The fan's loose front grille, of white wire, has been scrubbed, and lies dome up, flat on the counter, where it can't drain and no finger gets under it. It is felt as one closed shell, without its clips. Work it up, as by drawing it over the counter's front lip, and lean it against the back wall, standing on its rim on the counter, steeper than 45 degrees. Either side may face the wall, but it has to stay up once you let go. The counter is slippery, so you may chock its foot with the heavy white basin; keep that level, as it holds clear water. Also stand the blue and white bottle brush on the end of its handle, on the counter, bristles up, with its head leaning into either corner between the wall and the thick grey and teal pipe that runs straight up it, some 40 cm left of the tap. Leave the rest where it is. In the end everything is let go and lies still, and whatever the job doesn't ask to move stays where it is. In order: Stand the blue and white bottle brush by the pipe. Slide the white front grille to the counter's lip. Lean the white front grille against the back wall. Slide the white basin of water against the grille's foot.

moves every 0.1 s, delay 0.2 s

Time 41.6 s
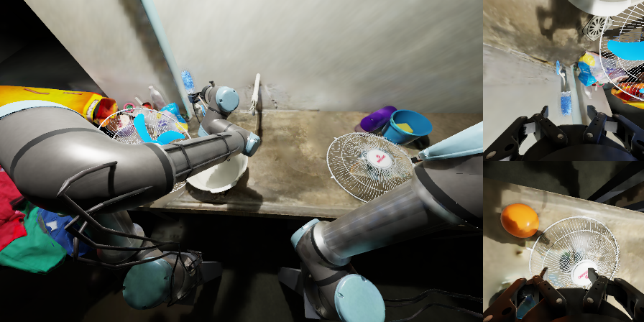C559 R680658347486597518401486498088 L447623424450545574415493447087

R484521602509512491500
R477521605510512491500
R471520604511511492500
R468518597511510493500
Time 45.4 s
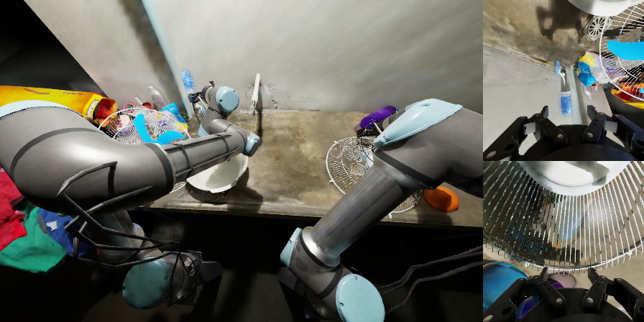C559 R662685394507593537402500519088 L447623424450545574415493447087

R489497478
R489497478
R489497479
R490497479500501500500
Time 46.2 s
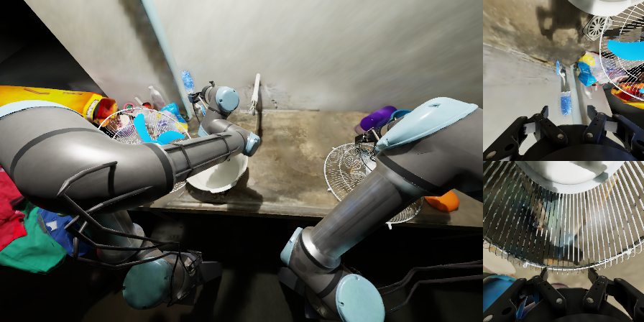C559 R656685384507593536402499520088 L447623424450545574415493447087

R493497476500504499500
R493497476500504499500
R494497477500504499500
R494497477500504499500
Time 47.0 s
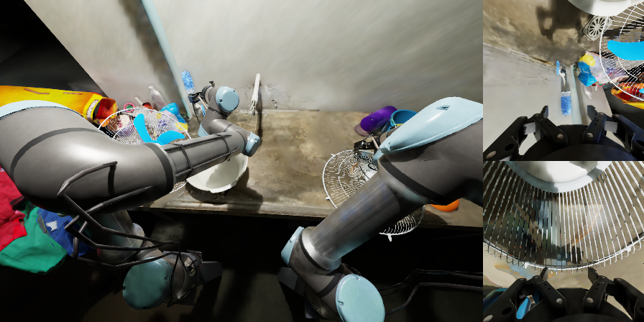C559 R652685374509593536403499525088 L447623424450545574415493447087

R494498476500504499500
R495498476500505499500
R495497476500505499500
R495497478500504500500
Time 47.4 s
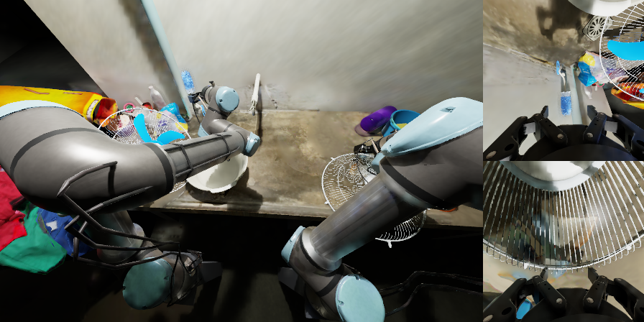C559 R650685368510593535404500528088 L447623424450545574415493447087

R496497479500504500500
R496498481501503500500
R497498483501503499500
R497498484501503499500
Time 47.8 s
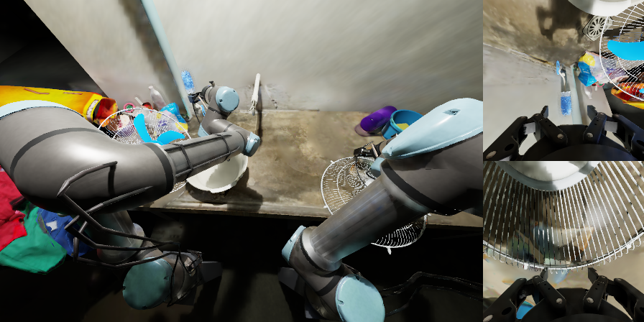C559 R648684363511593535405499531088 L447623424450545574415493447087

R497498486
R498498487500503500500
R498498488
R499498489
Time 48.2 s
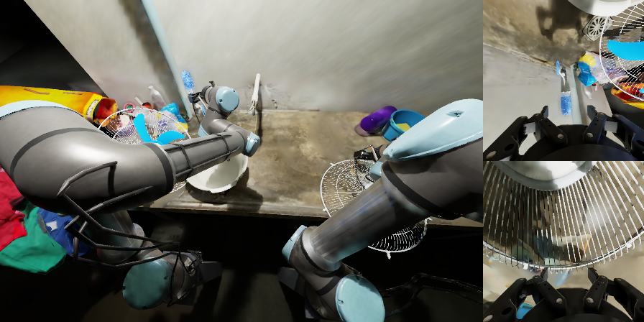C559 R647685359512593535406500533088 L447623424450545574415493447087

R499498490
R500498491500502499500
R500498492
R500498493
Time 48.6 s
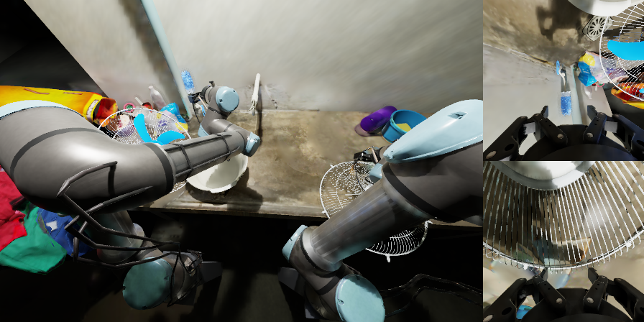C559 R646685357512593535406499535088 L447623424450545574415493447087

R500498494
R500498494
R500498495
R501498495
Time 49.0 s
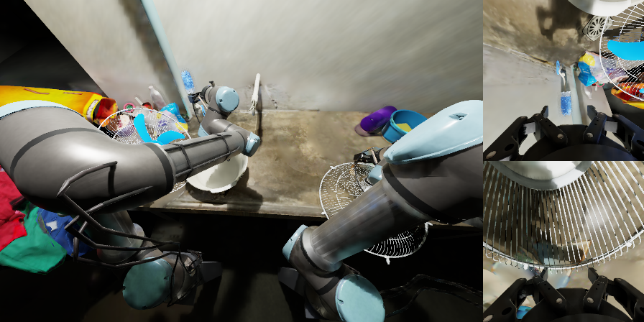C559 R646685355513593535406500535088 L447623424450545574415493447087

R501498495500501500500
R501498495
R501498495
R500498495
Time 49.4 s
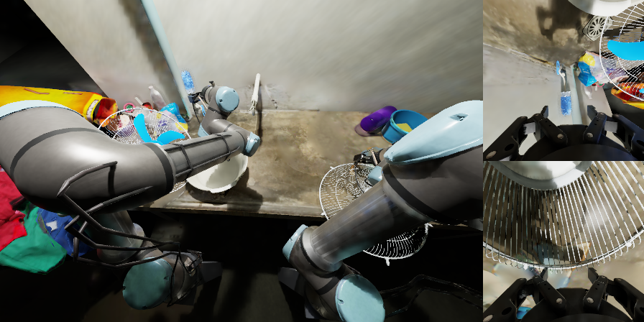C559 R646684354513593535407500536088 L447623424450545574415493447087

R500498495500502500500
R500498496
R500498496
R500498496
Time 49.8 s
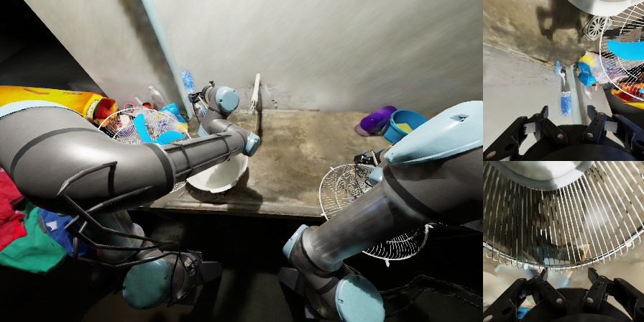C559 R645684353513593535407499537088 L447623424450545574415493447087

R501498497
R501498497
R502498498
R502498498
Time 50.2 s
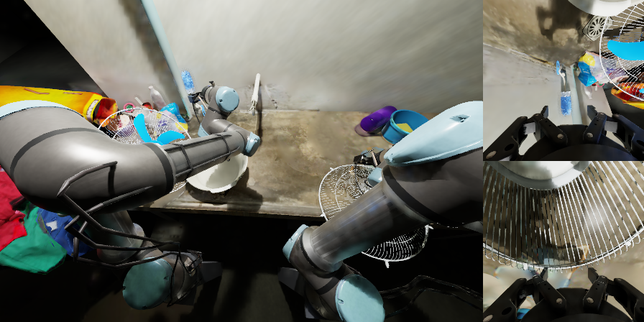C559 R645684353513593534407499537088 L447623424450545574415493447087

R502498499
R502498499
R502499500
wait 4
R500489500
R500479500
R500470498
R500465495501500501500
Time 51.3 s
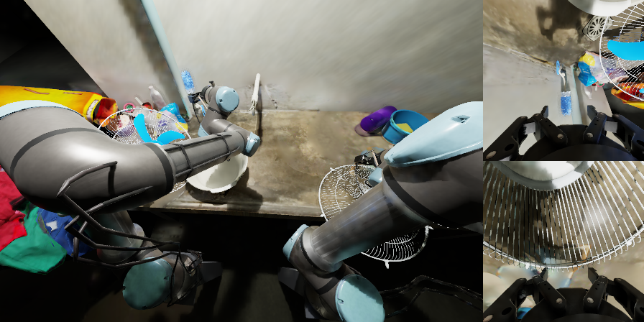C559 R646683352514593535407500538088 L447623424450545574415493447087

R503455479506500507500
R506447464510500512500
R510443448514501517500
R511442437517501521500
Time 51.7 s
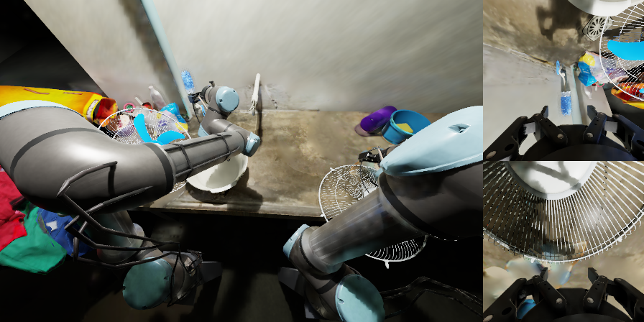C559 R647674350511592537407497538088 L447623424450545574415493447087

R512442431519501523500
R509456446516501518500
R509456445516501518500
R510455443517501519500
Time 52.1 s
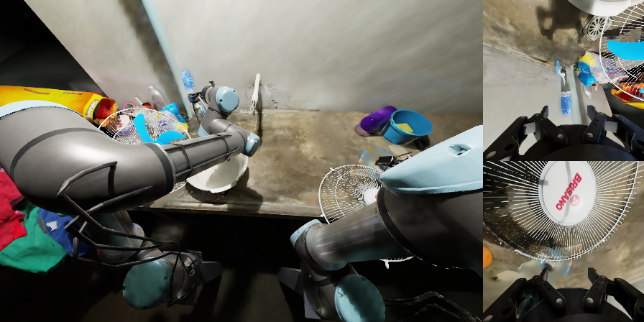C559 R650660335496587549410476536088 L447623424450545574415493447087

R512451437518501521500
R514446432520502523500
R511456447516502518500
R511455445516502518500
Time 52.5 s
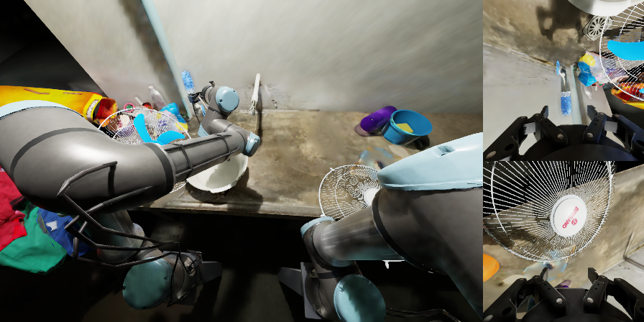C559 R653650321483578560416457532088 L447623424450545574415493447087

R512453443517502519500
R513449437518502521500
R515445431520502523500
R511456446516501518500
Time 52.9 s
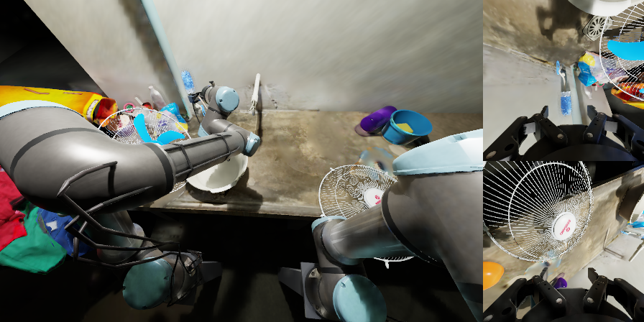C559 R656639307472566570424440527088 L447623424450545574415493447087

R512455444516501518500
R512453442517501519500
R514449436518501521500
R511459449514501517500
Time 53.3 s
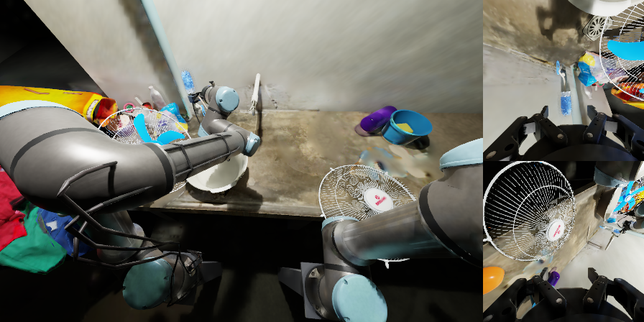C559 R659628293463551578435426518088 L447623424450545574415493447087

R508471464510501512500
R504483479506501507500
R502491489503501504500
R501496495
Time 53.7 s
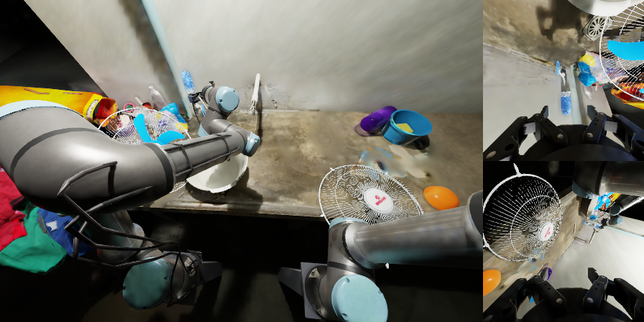C559 R661618281458536583446416510088 L447623424450545574415493447087

R500498498
hold
hold
hold
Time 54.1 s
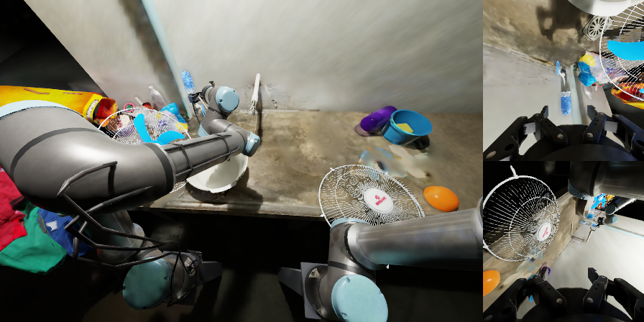C559 R662617279458535584447415509088 L447623424450545574415493447087

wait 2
R501504499501499500500
R505511494502499503500
R509523487504500508500
R514537477506500513500
R518552468509500519500
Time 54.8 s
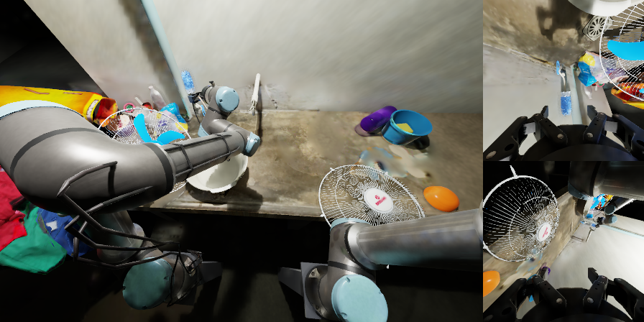C559 R662619279457533584449415508088 L447623424450545574415493447087

R519566460512500523500
R517579454515500527500
R513589450518501530500
R506596448521501532500
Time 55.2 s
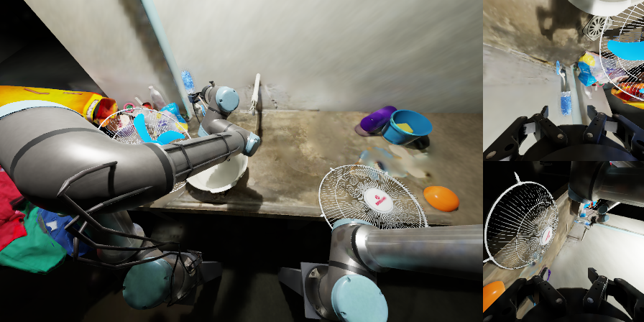C559 R667634270453517586466406500088 L447623424450545574415493447087

R499600449524502532500
R490601452526503532500
R482600456528504531500
R476595462528505530500
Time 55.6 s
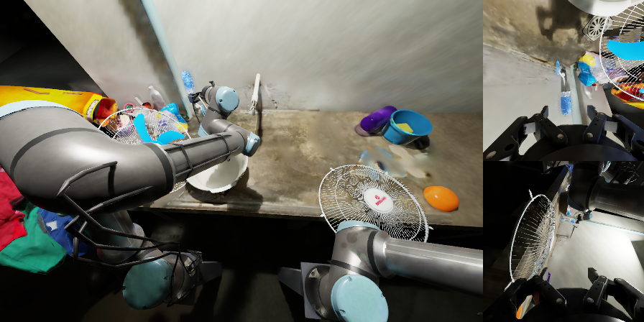C559 R668655259452492588489402485088 L447623424450545574415493447087

R471587468528505527500
R469577474526505524500
R470565480523505521500
R474552486519504517500
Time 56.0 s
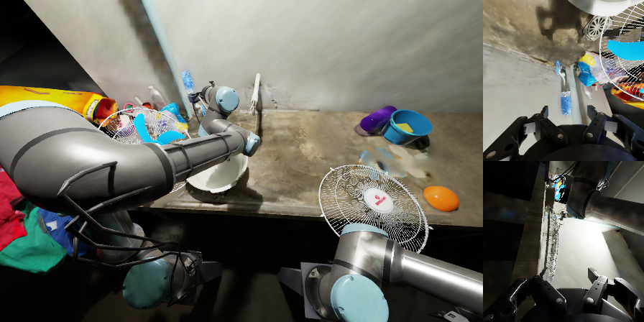C559 R662680249463458583513409460088 L447623424450545574415493447087

R480537491515504512500
R486524494510502508500
R492513497506502504500
R496507498503501502500
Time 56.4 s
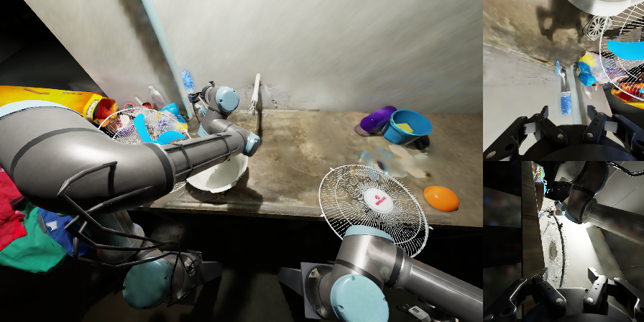C559 R656690247471444577522417448088 L447623424450545574415493447087

R498503499
hold
hold
hold
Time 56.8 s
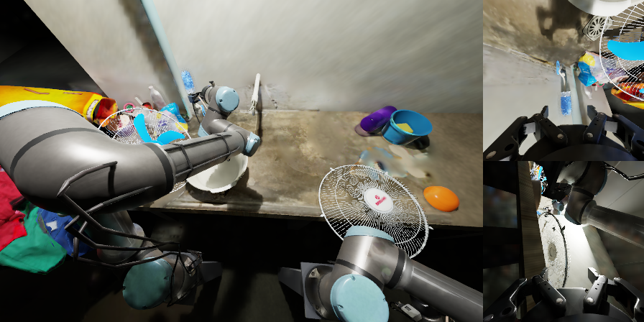C559 R656691247472442577522418447088 L447623424450545574415493447087

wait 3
R499496504
R497493508
R495489514500500500495
R494486518500500500495
R492481526499500500489
R489477532499500500489
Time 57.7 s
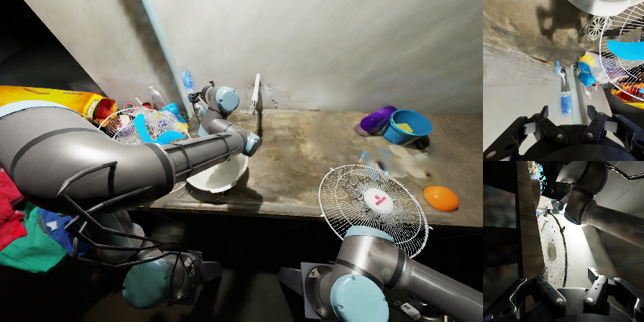C559 R654689249472441576523419446085 L447623424450545574415493447087

R488474535499500500487
R487472537500500500488
R488474534500500499487
R489477531500500499487
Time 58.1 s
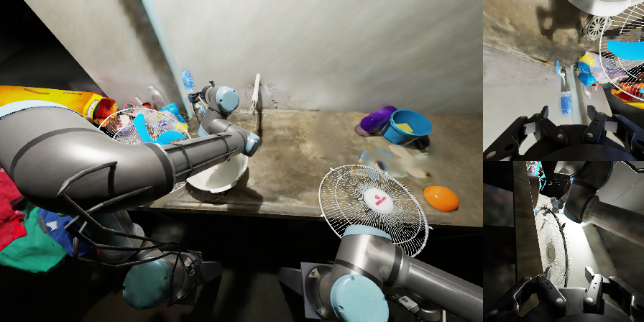C559 R652684255473442576523419446076 L447623424450545574415493447087

R491480527500500499486
R492483524499500500487
R493484521499500500485
R493485519499499500487
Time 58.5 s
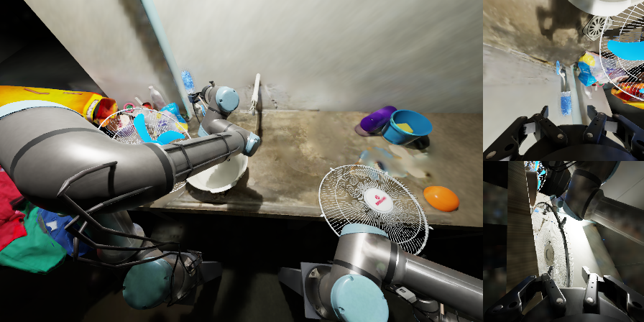C559 R650679262472442576522419446064 L447623424450545574415493447087

R495489514500499500460
R497493510500499500460
R498496506500500500460
R499497504500500500460
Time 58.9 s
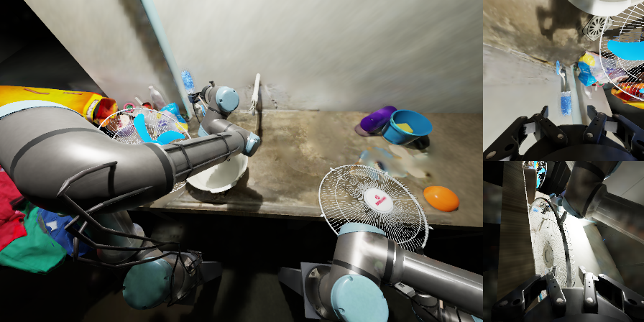C559 R648676266472442576523419446051 L447623424450545574415493447087

R500498502500500500463
R500499502500500499476
R500500502499500499484
R500501501499500499484
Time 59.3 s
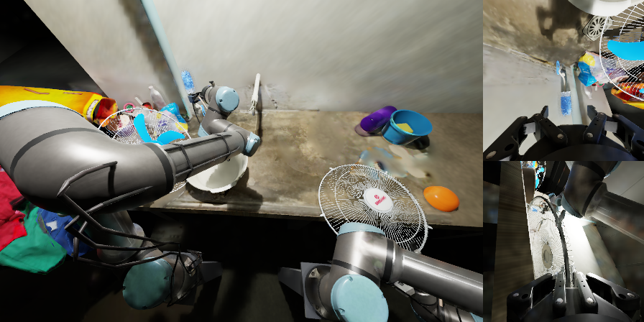C559 R648675267473441576523419446016 L447623424450545574415493447087

R500501501499500499484
hold
hold
hold
hold
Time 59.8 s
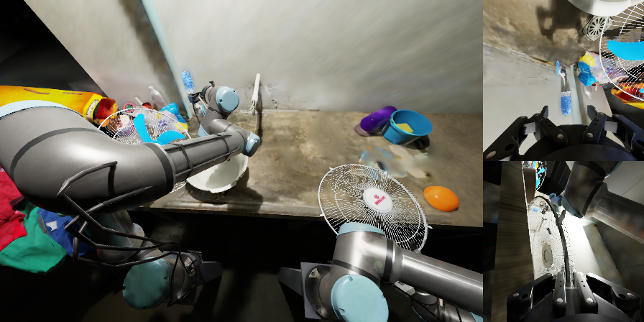C559 R648675267472442576522419446016 L447623424450545574415493447087

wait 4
R500493509499500500490
R500487517497500499490
R501478527496500498490
R501472534495500497490
R501460546492500496490
